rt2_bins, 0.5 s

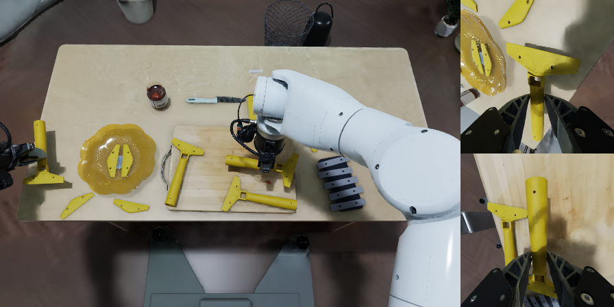R 444 -80 79, -20 0 -98, 98 -10 -20, 23. L 428 529 62, 34 -25 -90, -29 89 -36, 23. Camera 154 11 851, 38 1 -93, 6 -100 2

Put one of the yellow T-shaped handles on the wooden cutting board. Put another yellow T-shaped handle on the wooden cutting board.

0 128 128 122 128 128 128 215 128 128 128 128 128 128 207
